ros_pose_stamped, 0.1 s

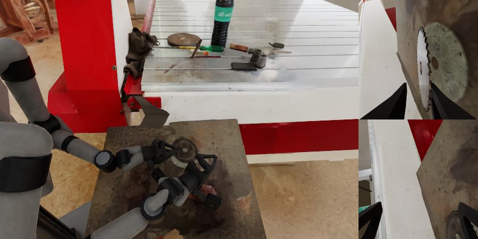R 479 -309 58, 96 15 -25, -26 8 -96, 90. L 440 -156 1, 92 -21 -33, -27 27 -92, 27. Camera 194 -525 599, 43 58 -69, 82 -57 2
right_pose: {position: {x: 0.4795, y: -0.3088, z: 0.0576}, orientation: {x: -0.568, y: 0.550, z: -0.370, w: 0.488}}
right_gripper: {position: 0.0896}
left_pose: {position: {x: 0.4403, y: -0.1560, z: 0.0015}, orientation: {x: -0.443, y: 0.686, z: -0.412, w: 0.404}}
left_gripper: {position: 0.0272}

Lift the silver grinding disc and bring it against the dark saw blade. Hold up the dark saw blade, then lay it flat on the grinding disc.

right_pose: {position: {x: 0.4794, y: -0.3091, z: 0.0577}, orientation: {x: -0.568, y: 0.550, z: -0.370, w: 0.488}}
right_gripper: {position: 0.0900}
left_pose: {position: {x: 0.4407, y: -0.1558, z: 0.0012}, orientation: {x: -0.443, y: 0.687, z: -0.412, w: 0.403}}
left_gripper: {position: 0.0311}
